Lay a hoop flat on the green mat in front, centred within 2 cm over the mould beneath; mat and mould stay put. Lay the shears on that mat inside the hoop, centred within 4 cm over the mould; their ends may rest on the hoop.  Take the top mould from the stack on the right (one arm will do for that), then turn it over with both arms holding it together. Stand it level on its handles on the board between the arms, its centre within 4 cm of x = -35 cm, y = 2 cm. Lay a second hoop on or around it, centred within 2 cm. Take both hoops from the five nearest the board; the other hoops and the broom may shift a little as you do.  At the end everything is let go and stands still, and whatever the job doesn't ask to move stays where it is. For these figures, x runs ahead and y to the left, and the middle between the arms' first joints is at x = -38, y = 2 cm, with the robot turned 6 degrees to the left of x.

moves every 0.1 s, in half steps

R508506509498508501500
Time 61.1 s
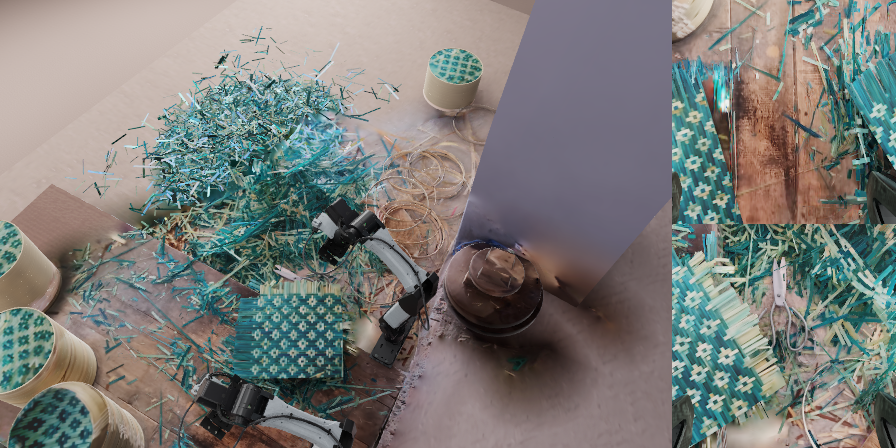C557 R493848461461589525551498586098 L425847339459589522552503586098

R517510515496518501500
R541526535491542504491
R564536551486562505491
R591550573481590508484
R603556587479608512489
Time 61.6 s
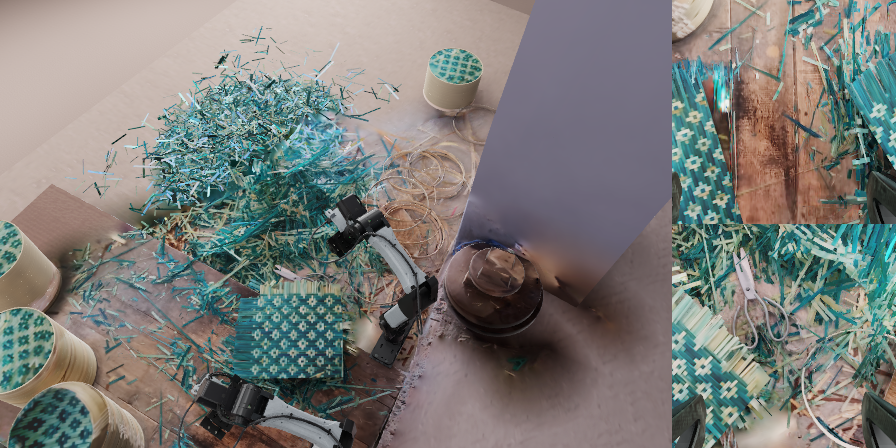C557 R505856470470591529577505563082 L425847339459589522552503586098

R610562597477620513484
R612564600477624513489
R611568606477626513484
R612576608475628512489
R614578606475630512484
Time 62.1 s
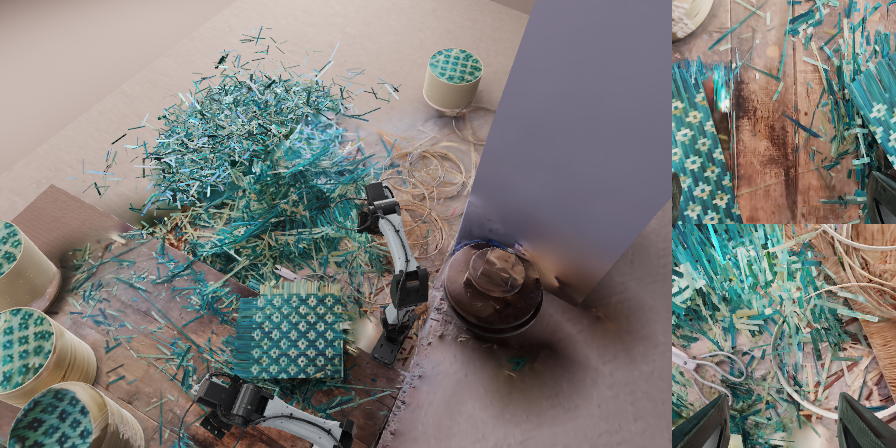C557 R529870490490595529598515486057 L425847339459589522552503586098

R617574604473632511489
R617568604477632509484
R618562609478634507489
R610572597480626506486
R603584584480618506491
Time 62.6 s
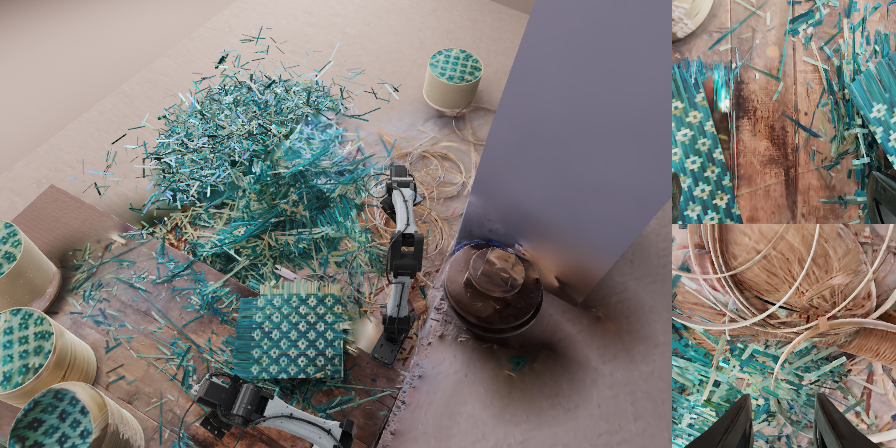C557 R553887512502599515555511417033 L425847339459589522552503586098

R582594556481594504492
R563594542487574502500
R539582525490548500500
R527572518496532498500
R514552510498518497500
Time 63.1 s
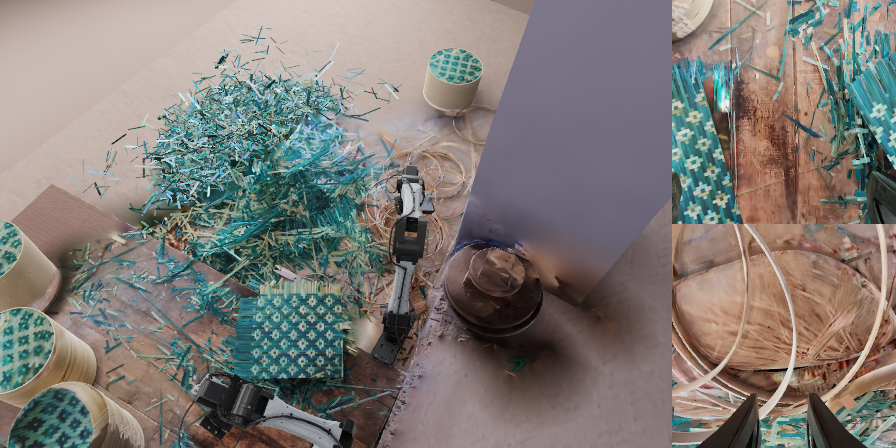C557 R562904520504600507521506402028 L425847339459589522552503586098

R510544500496512498500
R508532494493508497500
R506524491493506497500
R505520487491504497500
R506520484491504497500
